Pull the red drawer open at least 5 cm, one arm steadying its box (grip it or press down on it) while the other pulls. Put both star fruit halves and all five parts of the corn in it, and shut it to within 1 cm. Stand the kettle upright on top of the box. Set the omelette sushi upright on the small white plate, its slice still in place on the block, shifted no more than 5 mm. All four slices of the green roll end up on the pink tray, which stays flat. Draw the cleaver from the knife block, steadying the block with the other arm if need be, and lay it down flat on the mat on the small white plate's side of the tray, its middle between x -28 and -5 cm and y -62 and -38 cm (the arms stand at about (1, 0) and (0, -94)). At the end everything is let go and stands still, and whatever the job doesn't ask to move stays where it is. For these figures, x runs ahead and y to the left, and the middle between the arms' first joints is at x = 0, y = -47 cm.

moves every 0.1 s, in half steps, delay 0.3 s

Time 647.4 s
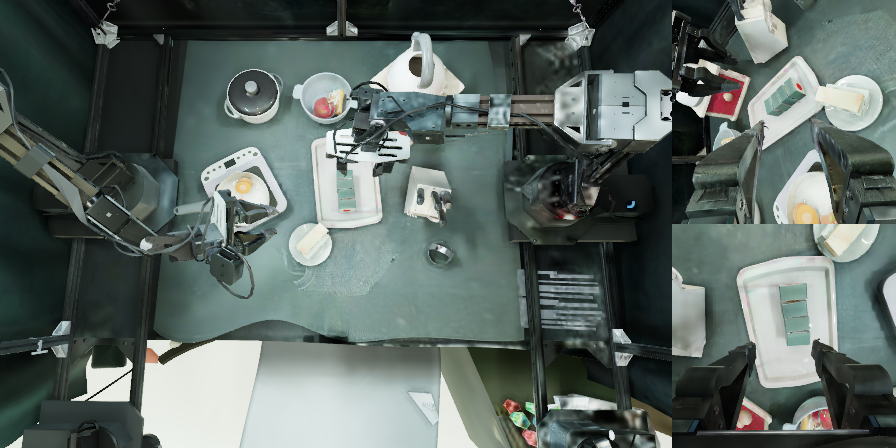C579 R511701317490599490401490506049 L471693288583551525480567429036

R552476498483524504489 L560498516
R554482497482524502489 L573498517
R554482497482524502489 L580496518
R551488497482524505489 L585496522
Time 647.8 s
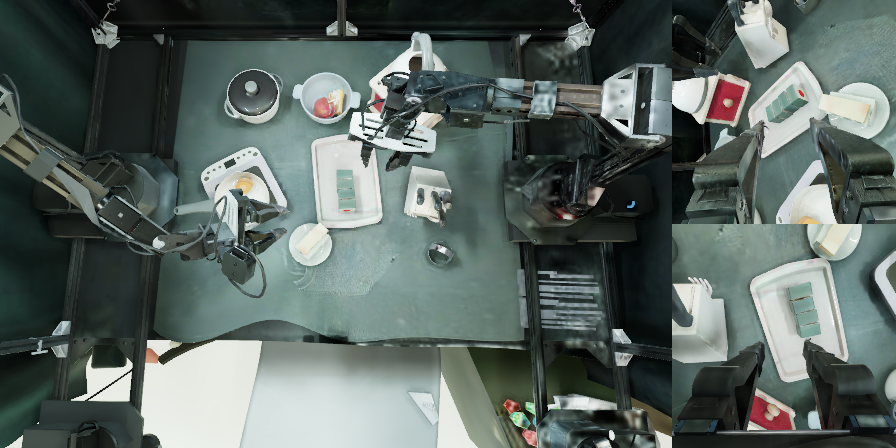C579 R520693318482597483403486520032 L477693289583551524479567429036

R551496494482524505489 L586496521
R549502493482524502491 L586498521
R532508494487516499493 L559494515
R532516494484516499495 L559494515500498497500
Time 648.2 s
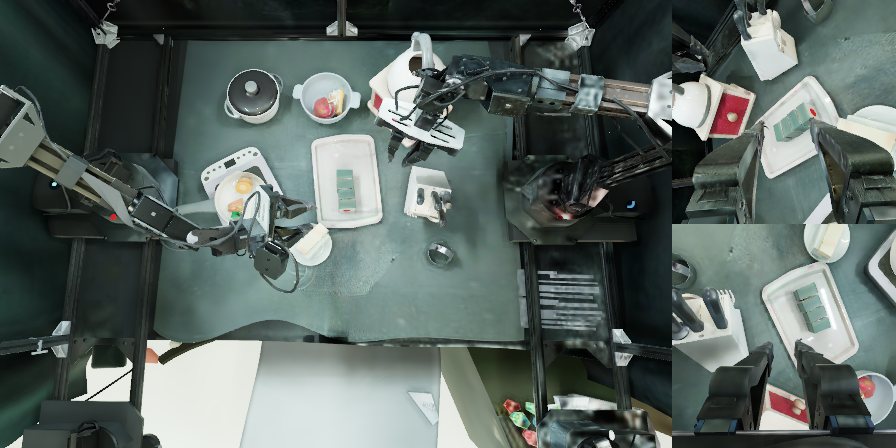C579 R529687317474594477408483535016 L491693291583551525479568430036

R541520491483520501495 L569494516
R549520490482524502500 L582492522
R534520492487516499500 L558490519
R532526485484516499500 L558492519
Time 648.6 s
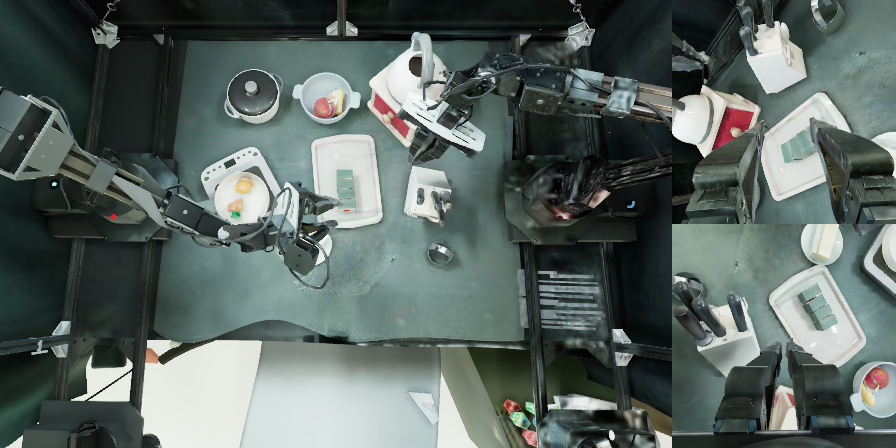C579 R535685317467591473413482546002 L502694293583551525479568430036

R534534482482520500500 L566492516
R537534482482520500504 L569490519
R530534484484518499500 L559490521
R523536483486516498500 L551488518
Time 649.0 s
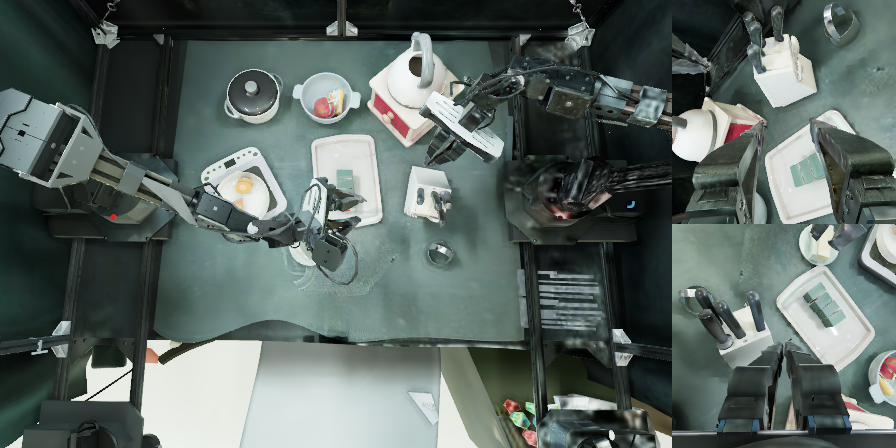C579 R543685315459586471421482558000 L515694295583551525479569431036

R516538482487514496500 L541486515
R513538482487512496500 L533486514
R510538485488510495500 L529486512
R509534487488508495500 L523486513
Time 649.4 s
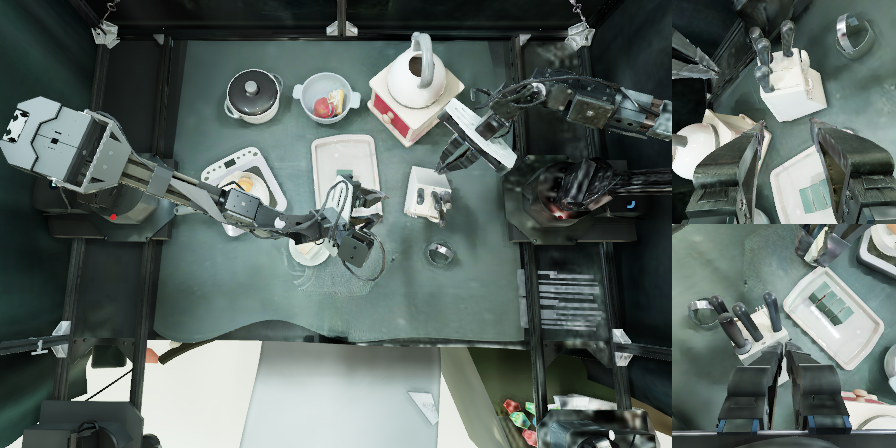C579 R547687312453583470426482565000 L523695297582551525479569431036

R508534485490506494500 L521486513
R508530485491506495500 L522482511
R509532487491508495500 L522482511
R508530488491506495500 L518484513
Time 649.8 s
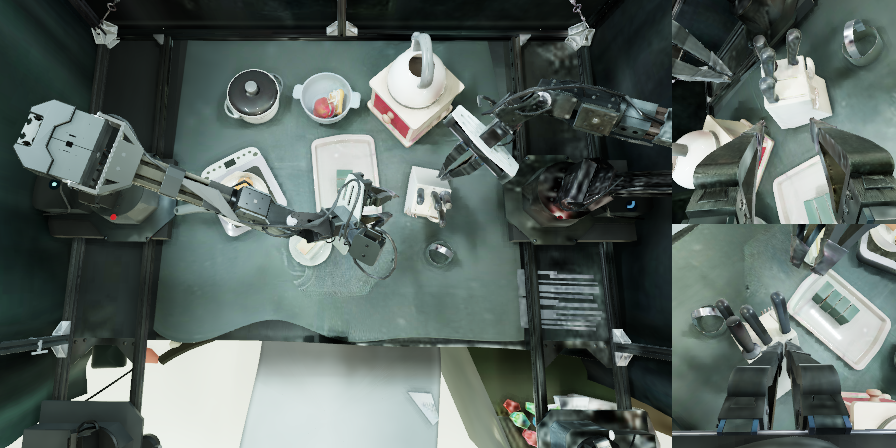C579 R549690310450581469430484570000 L527695297582551525479569431036

R505528488493502493500 L512484511
R504524490493500493500 L508484512
R504524490494500492500 L506484508
R504522493494500492500 L505482510
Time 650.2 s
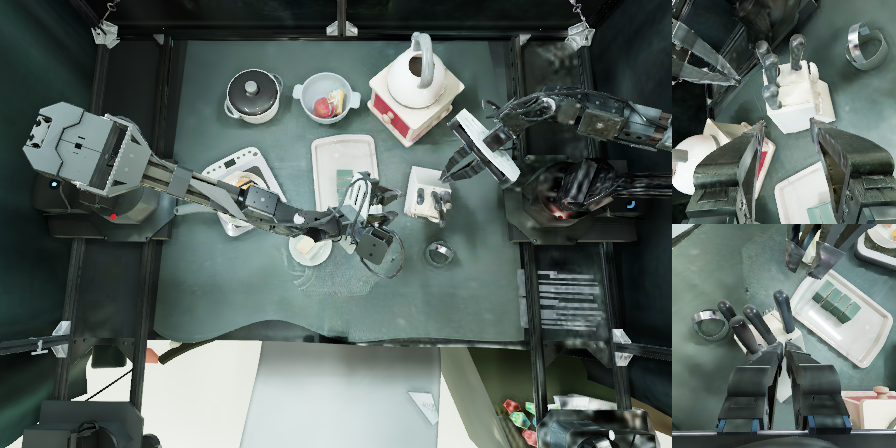C579 R550691310447579470434484573000 L530695298582551525479569431036

R504524493494500492500 L505482510
R502518494495500493500 L505482510
R501514496497498495500 L503486508
R500506497 L502488504
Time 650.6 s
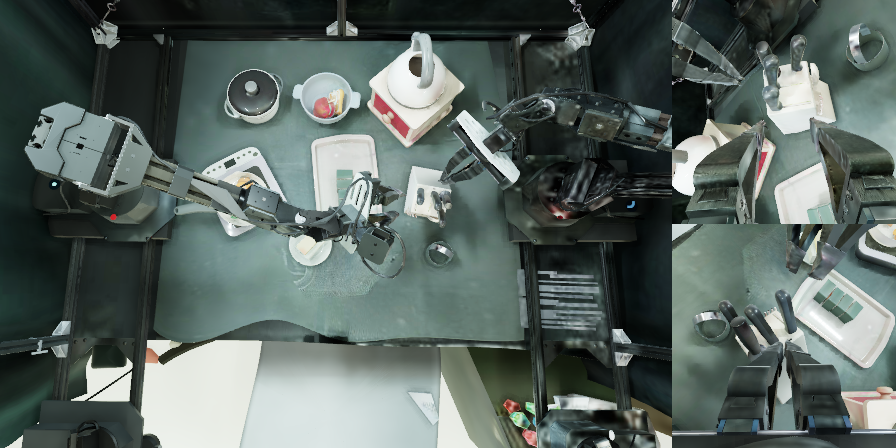C579 R550692309448579469434485574000 L530695298582551525479569431036

L500488500
L500488500
L500490500
L500490500
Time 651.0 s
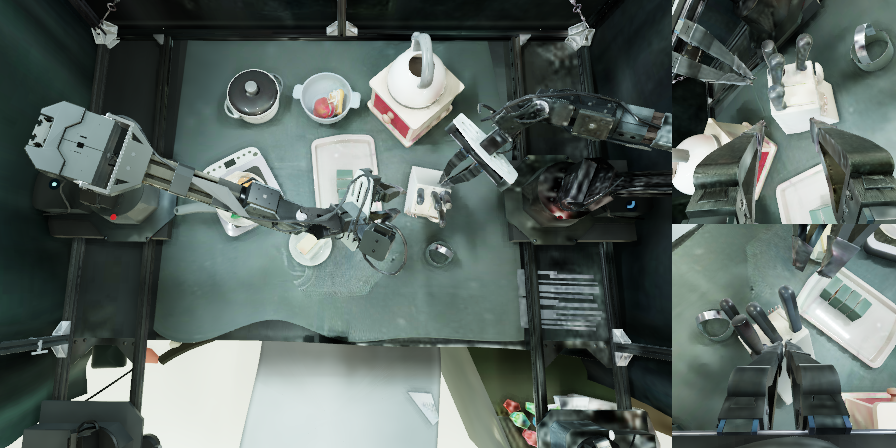C579 R550694309450580467433488574000 L531694299582551526480569430036

L500494497
L500496500
hold
hold
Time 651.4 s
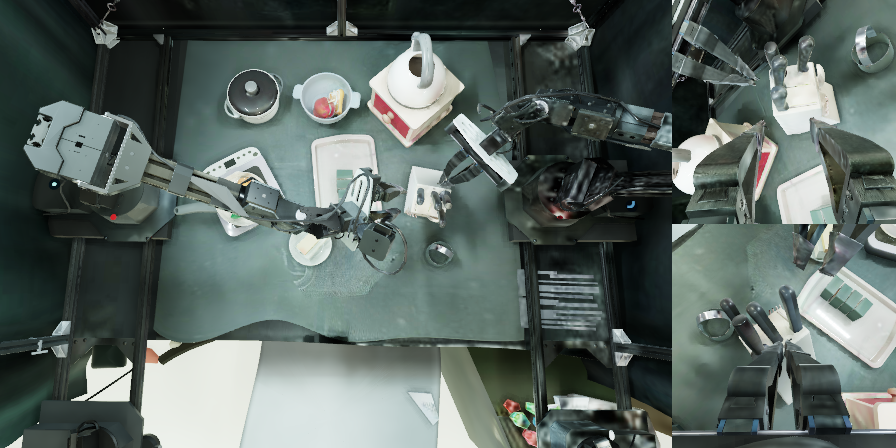C579 R550695308450580467433489574000 L531693299583550525480568430036

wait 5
R494514498 L516512509501498501500
R491526495 L529520518
R495526493 L528526517
R500524494 L528536517
R501520496 L529534510
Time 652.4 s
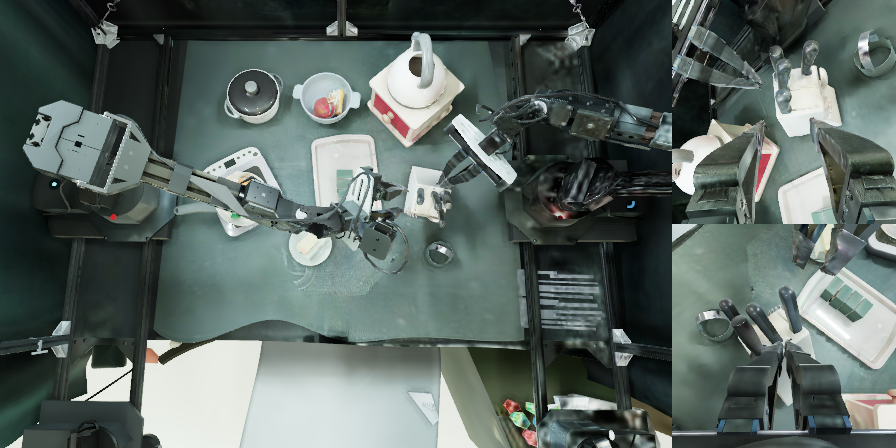C579 R549696308450580467433488573000 L533692300583549526482568429036

R501522496 L527536508
R501516496 L517530507
R504516496 L516530506
R504514498 L514528505
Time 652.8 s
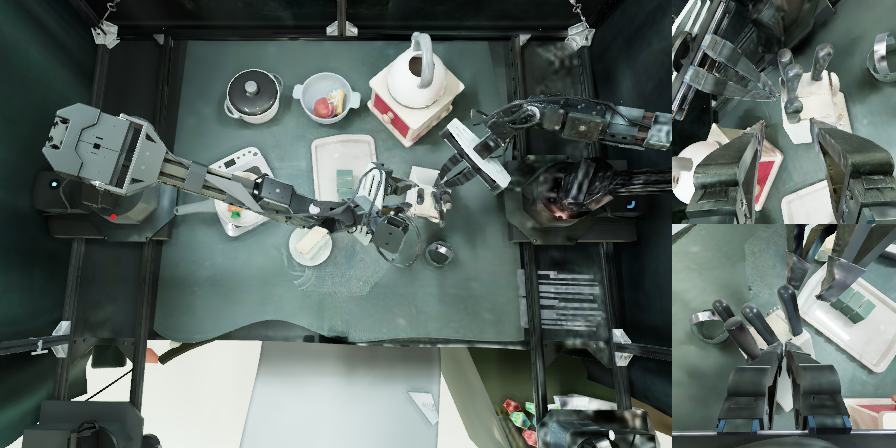C579 R548698308450580467433488573000 L537694302583549526482568429036

R504514498 L516530506
R504514496 L514530505
R504514496 L513530506
R505516497 L514530505
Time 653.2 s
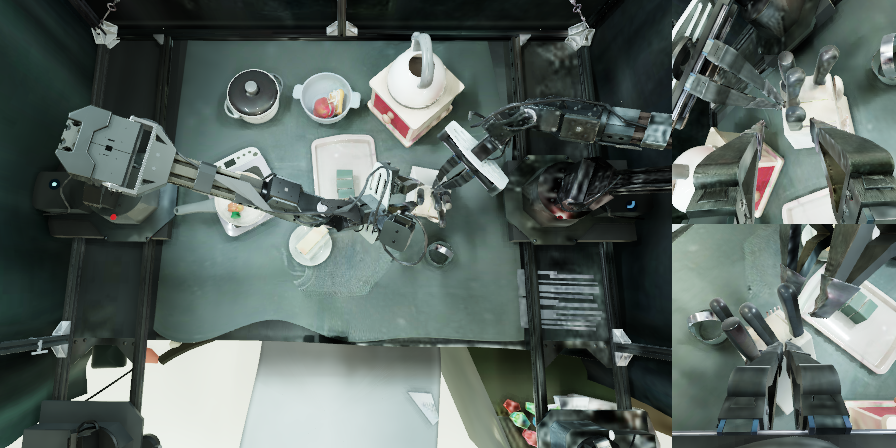C579 R548700307450580467433487573000 L540696303583549526482568429036

R507514495 L509526502
R508514497 L504520501
R508512497 L503518500
R510512495 L501520501
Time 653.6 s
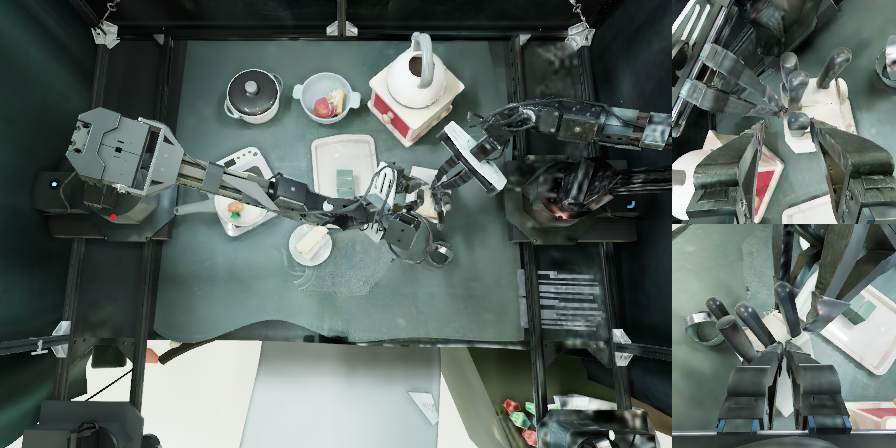C579 R547700308449579468433487573000 L542697304583549526482568429036

R510514495 L501520501
R508512497 L500522500
R508510497 L501516501
R508510497 L501508501
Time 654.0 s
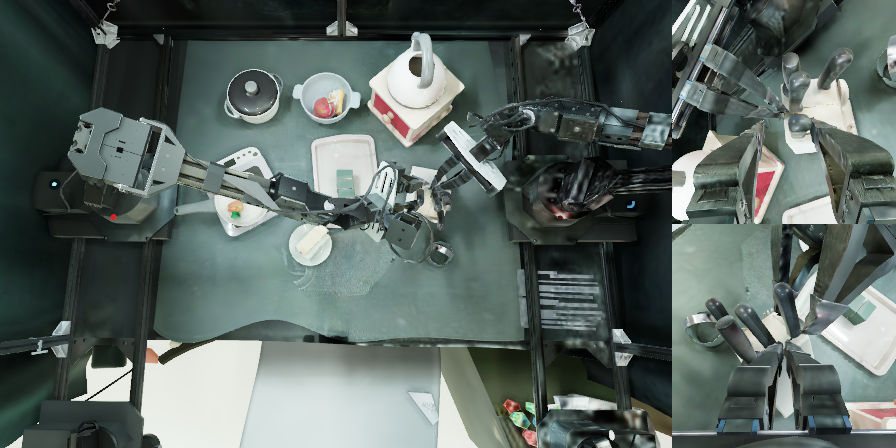C579 R547700307448579468434487574000 L542697304583549526482568429036

R508510497
R507508498
R508510497
R507508498
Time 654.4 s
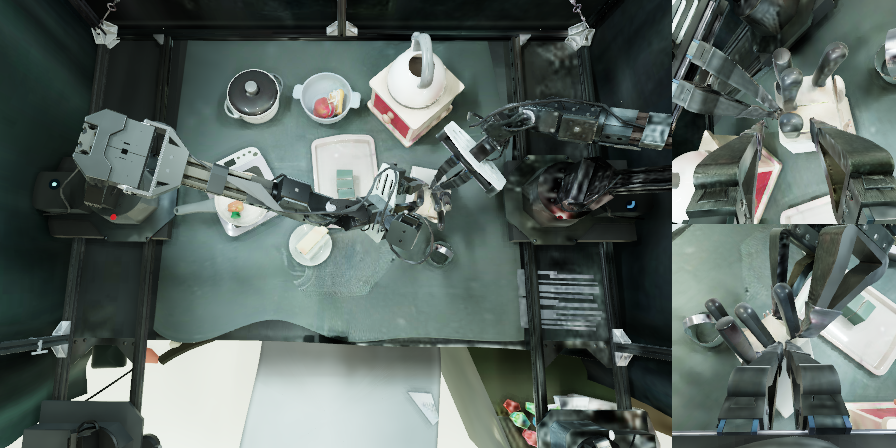C579 R547700307448579468434487574000 L542700304582550526481569430036

R508510497
R508510497
R508510497
R508510497
R508510497 L499500499500498500464
R507510498 L499500499501498499464
R508510497 L500502497500500500478
R508510497 L500500497500500500488
R508510497 L500500497500500500488
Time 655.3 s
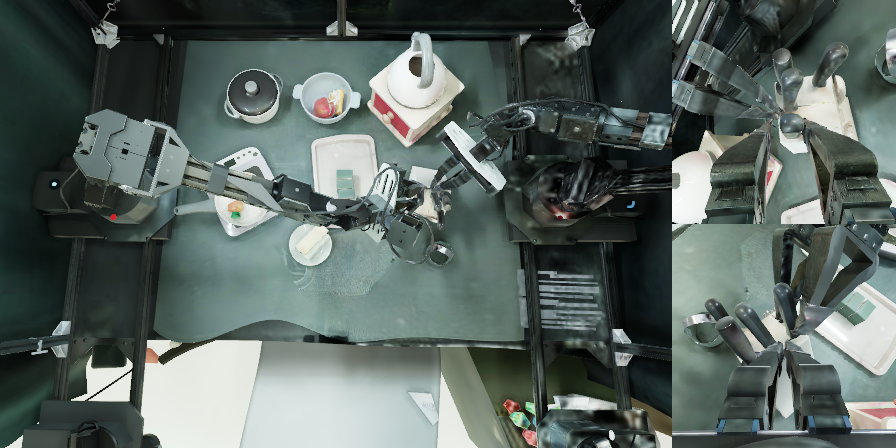C579 R547700308448579468434487574000 L542700304582550527481569430012

R508510497 L500500500500500500488
R508510497 L496482486
R508510497 L493464472
R507510498 L489444461
R508510497 L489424450
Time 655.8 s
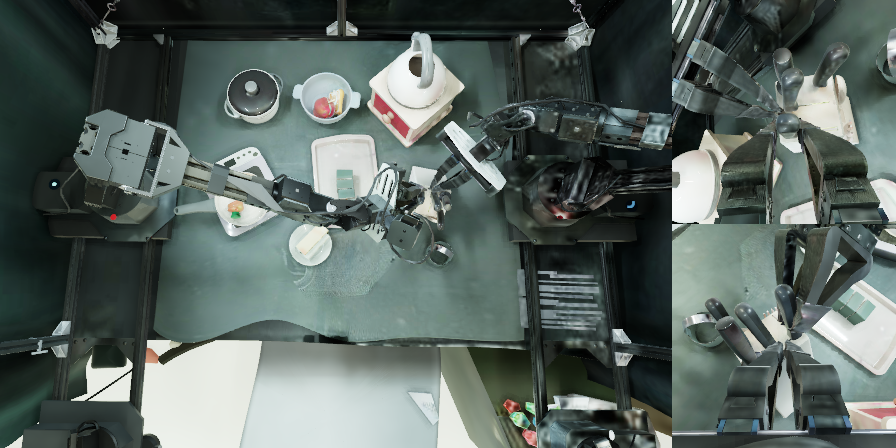C579 R547700308448579468434487574000 L542700304582550527481569430012

R508510497 L487412443497502495490
R510510498 L487408443495500493490
R508508497 L486410447497500495490
R507510498 L487412446497502495490
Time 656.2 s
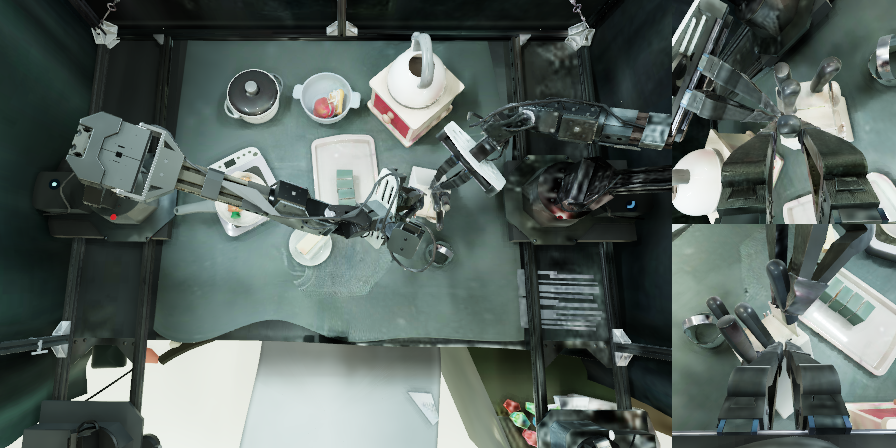C579 R547700307448579468434487574000 L541694300581551528480570431012

R508510497 L491434462497502495490
R507508498 L495454479497502495490
R508510497 L498468487497502495490
R507508498 L500472492
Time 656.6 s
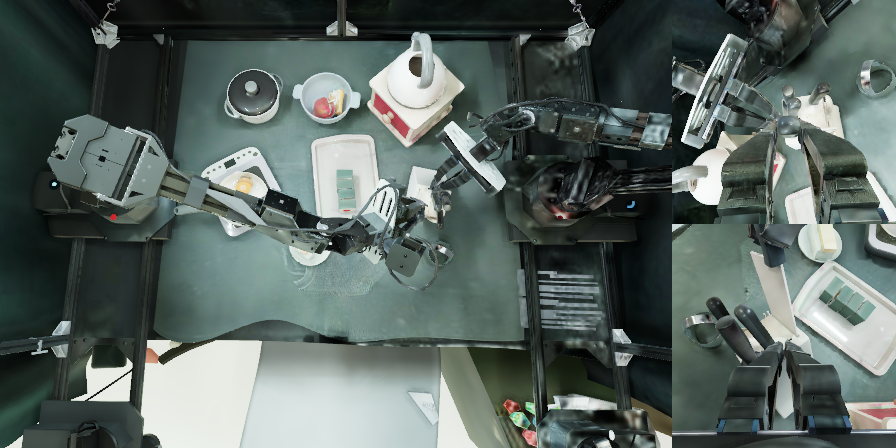C579 R547700307448579468434487574000 L539684293581551529481569431012

R507508498 L500470492497502495490
R507508498 L498474493
R507510498 L498476493
R507510498 L498484493
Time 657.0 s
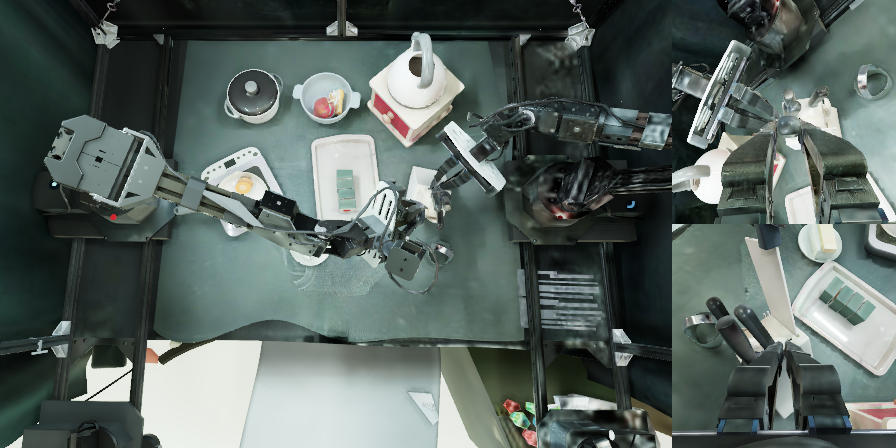C579 R547700307448579468434487574000 L539682292581551528481569430012

R507508498 L500494494
R507510498
R507508498
R507508498
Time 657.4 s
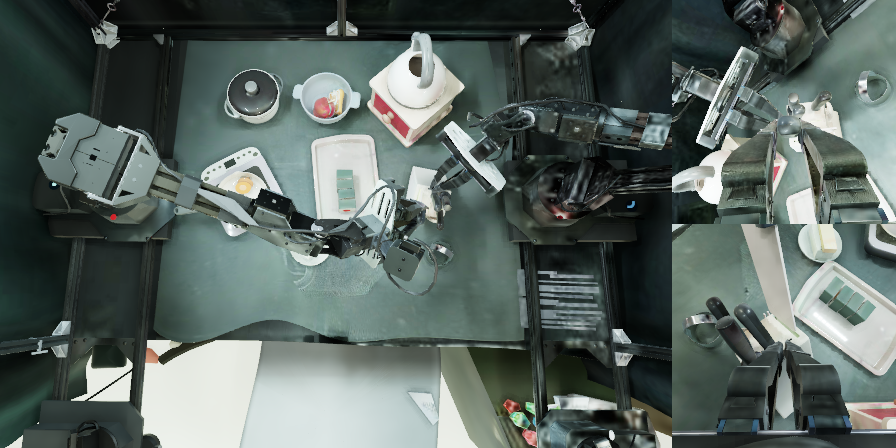C579 R547700307448579468434487574000 L538679291582550527481569430012

R507508498
R508510497
R507510498
R516486503 L492504482502508513505
R522460506 L482510460504518525500
R529438515 L479512452503522530500
R523418526 L477512453500520530500
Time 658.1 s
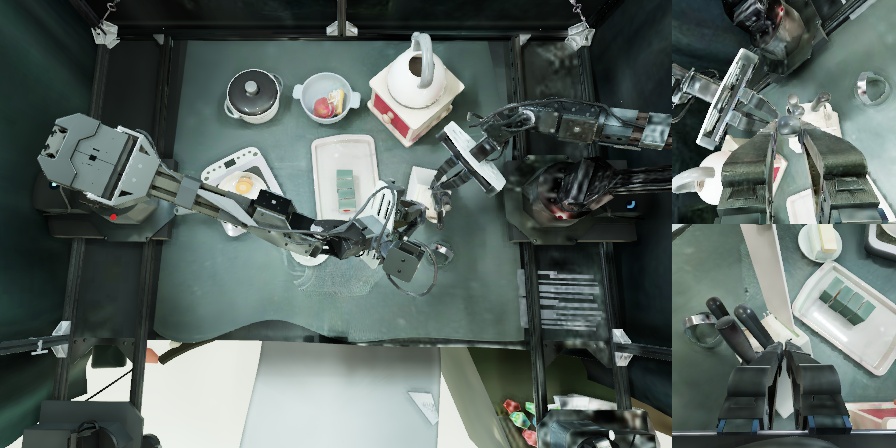C579 R547700307448579468434487574000 L538679290582551527480569430012

R519414530502504504500 L481510461500516527500
R520414529502504504500 L481518464502516528500
R523412528503504505500 L479528460503520532500
R516434525502504504500 L484536470502516528500
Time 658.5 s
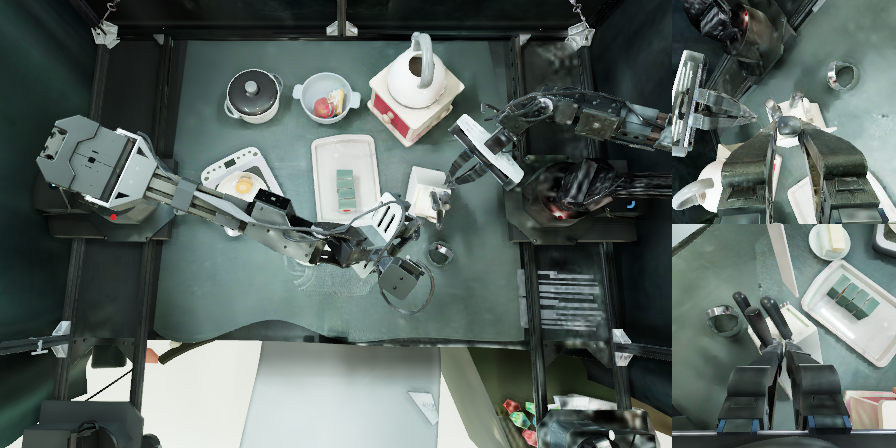C579 R553692308453581466431490572000 L535679283576562519460567437012

R504458517502504504500 L484546470502516531500
R496476510502504504500 L481554467503520535500
R495482509502504504500 L477564466505524539500
R493482507502504507500 L475570465504526541500
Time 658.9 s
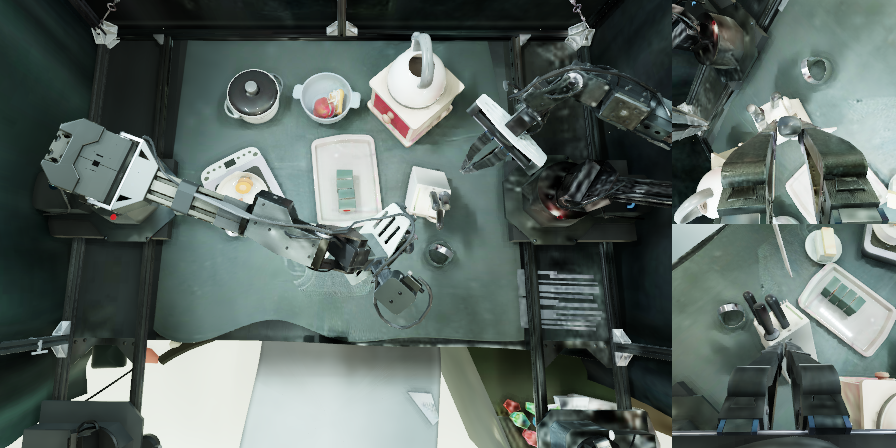C579 R557682311453581466431490572000 L532680278567573512444561444012

R493482507500504506500 L474580469505526542500
R492482509500504506500 L474582475505526542500
R495486506 L475580477505526542500
R497492503 L475578477504526541500
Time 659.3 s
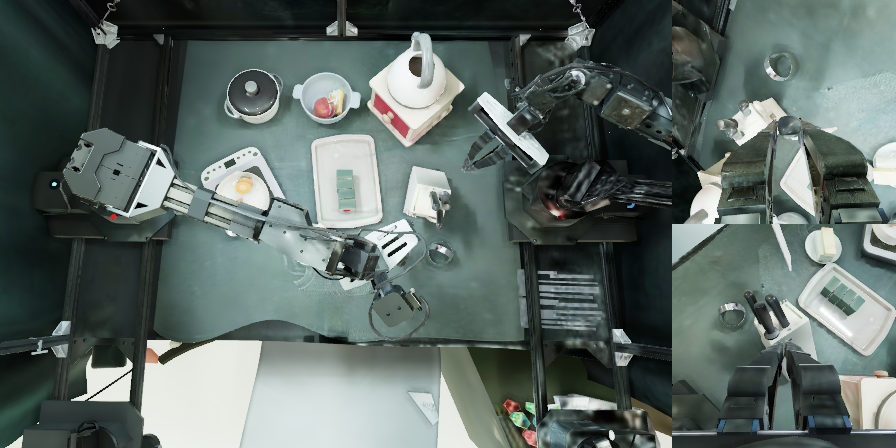C579 R557681312452581466431490572000 L528687272552585506425549456012

R499496501 L475582480505526542500
L475582480505524542500
L479580487502518534500
L484578491501512525500
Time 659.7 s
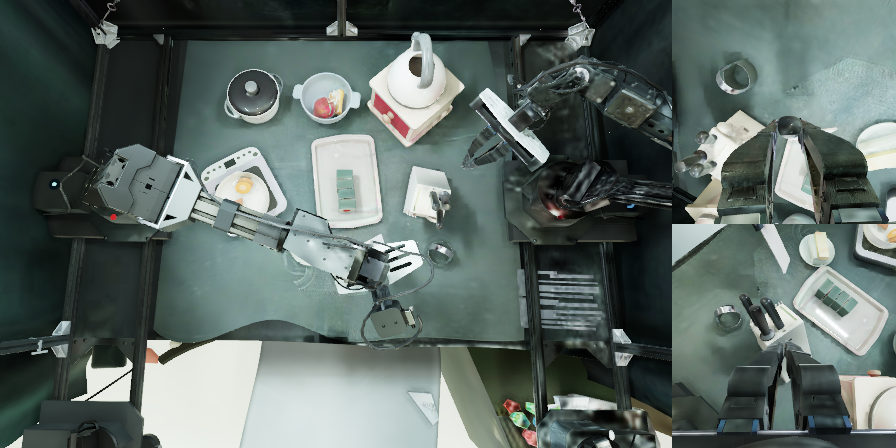C579 R557679313450580467433488573000 L524700267530595503408529474012

L492572491501506514500
L495570490500502508500
L499570480
L496574475499502507500
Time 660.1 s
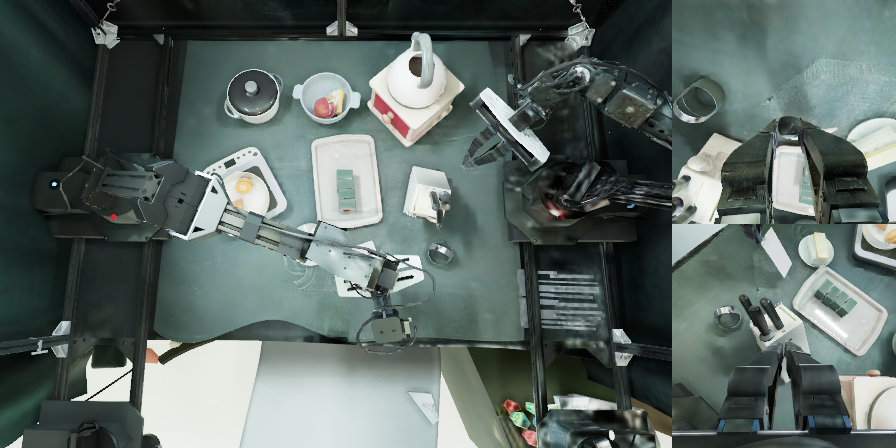C579 R557679313450580467433488573000 L522709265517599503403517482012

L494574471499502507500
L495570469
L493572475500500506500
L494570486500498506500
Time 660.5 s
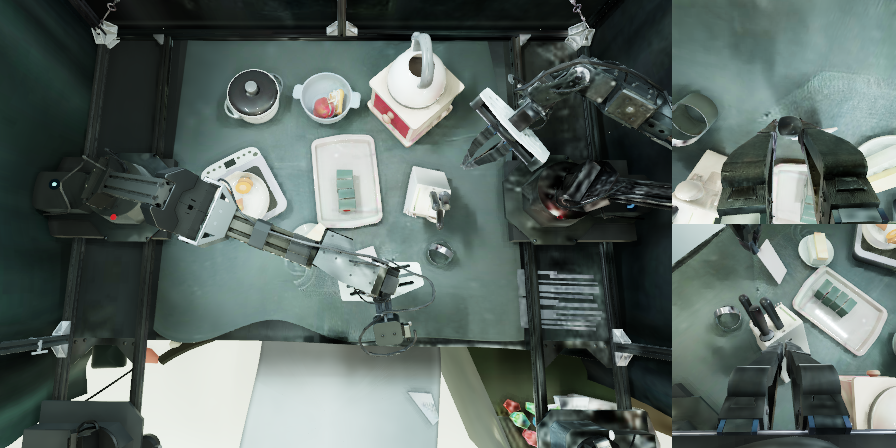C579 R557679313450580467433488573000 L523717263516599502403517483012

L493562493502500507500
L492552500500500508500
L490548502500498508500
L490544502500498506500
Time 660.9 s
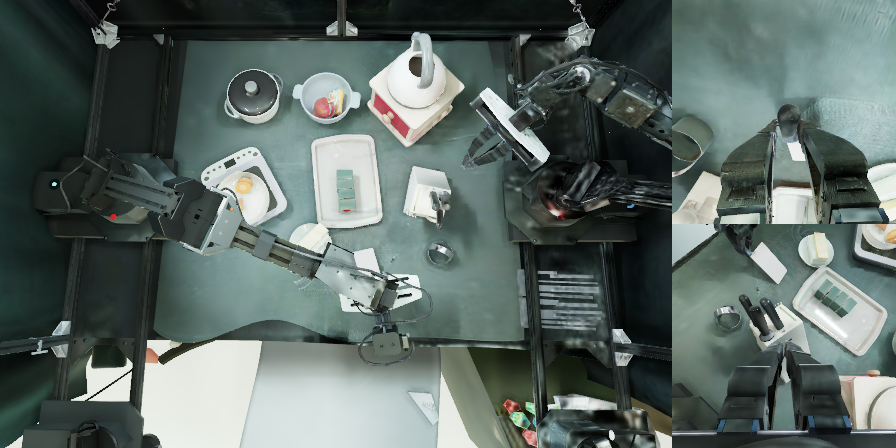C579 R557679313450580467433488573000 L524724258517598502403518484013

L492542503500498506500
L490548502500500508500
L489548501500500508500
L489546501502500507500
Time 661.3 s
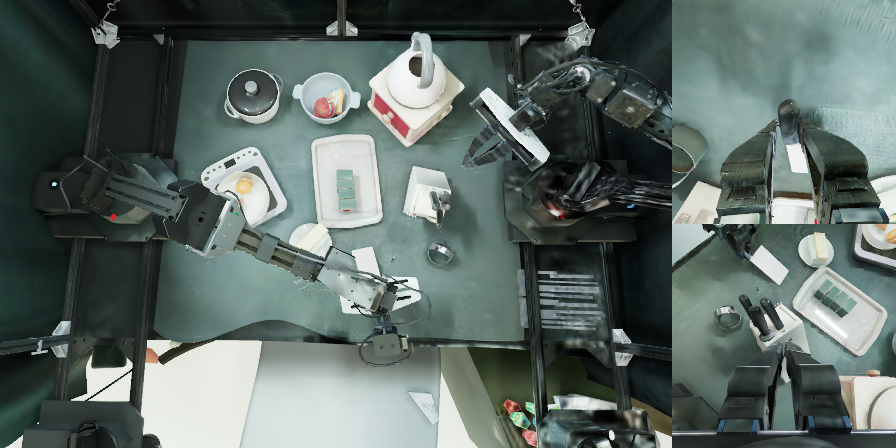C579 R557679313450580467433488573000 L524728257517598502403517483013

L489538501500500506500
L490532502500500506500
L489530503500498508500
L487528502500500508500
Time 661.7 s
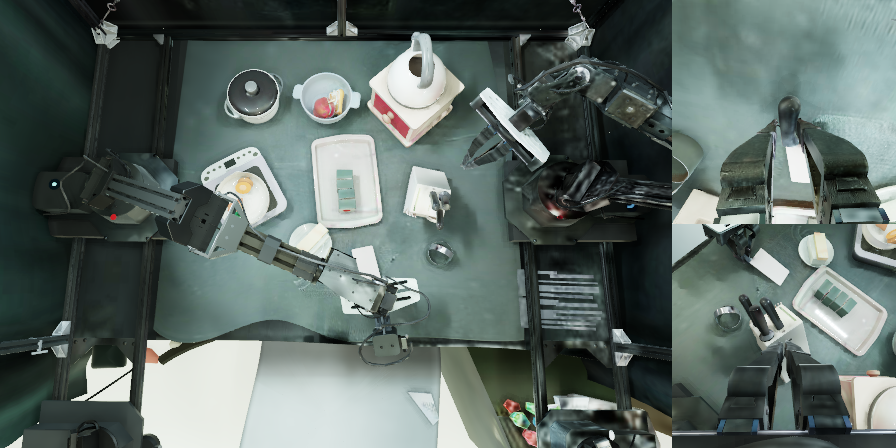C579 R557679313450580467433488573000 L524731257517599502403517483013

L489526501500500506500
L490522502
L492520500
L490516502
